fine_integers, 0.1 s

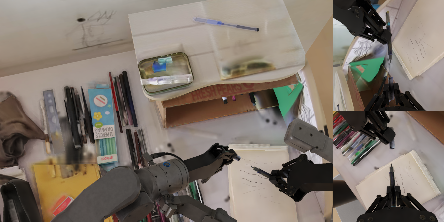R 283 -146 101, 19 59 -78, 85 -49 -16, 7. L 329 -62 113, 30 -78 -55, -43 41 -81, 10. Camera 150 80 905, 34 -3 -94, -8 -100 0
28266,-14605,10084,-22886,-12395,-6529,684,32864,-6169,11270,-8413,25912,-14591,984

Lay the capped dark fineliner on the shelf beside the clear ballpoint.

28267,-14604,10087,-22891,-12379,-6549,0,32409,-6183,11254,-8388,25892,-14582,0
